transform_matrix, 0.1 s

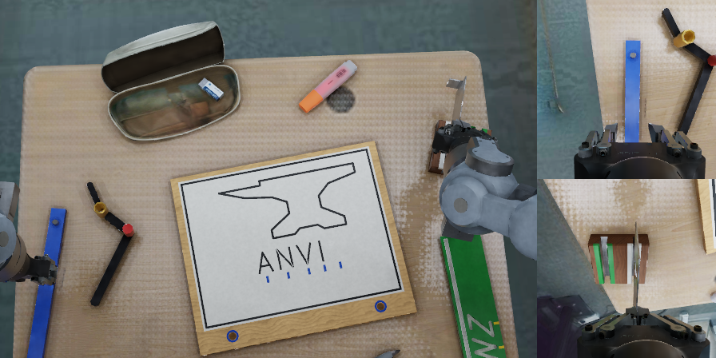R 553 -270 103, 63 -15 -77, 25 97 1, 2. L 337 399 63, 0 0 -100, -12 -99 0, 44. Camera 110 50 1324, 28 -1 -96, -4 -100 0
right matrix: -0.739 0.250 0.625 0.553 0.199 0.968 -0.151 -0.270 -0.643 0.013 -0.766 0.103; gripper: 0.002
left matrix: 0.992 -0.122 -0.003 0.337 -0.122 -0.992 -0.001 0.399 -0.003 0.002 -1.000 0.063; gripper: 0.044

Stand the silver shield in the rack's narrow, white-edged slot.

right matrix: -0.745 0.261 0.614 0.550 0.205 0.965 -0.162 -0.269 -0.635 0.005 -0.772 0.098; gripper: 0.000
left matrix: 0.992 -0.123 -0.003 0.337 -0.123 -0.992 -0.001 0.399 -0.003 0.002 -1.000 0.063
